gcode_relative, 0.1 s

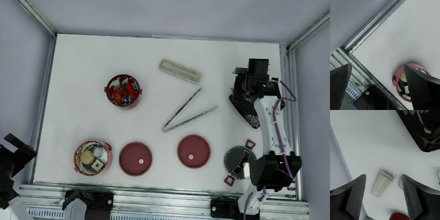R 526 -276 127, 43 -10 -90, -90 0 -44, 62. L 170 488 256, 44 46 -77, 72 -69 0, 90. Camera 197 -1 1009, 21 1 -98, 6 -100 0

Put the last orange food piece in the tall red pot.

T1 G91 G1 X1.3 Y-9.6 Z-1.5 A0.4 B0.4 C-2.6 S62.9
T2 G91 G1 X0.0 Y0.0 Z0.0 A0.0 B0.0 C0.0 S90.4
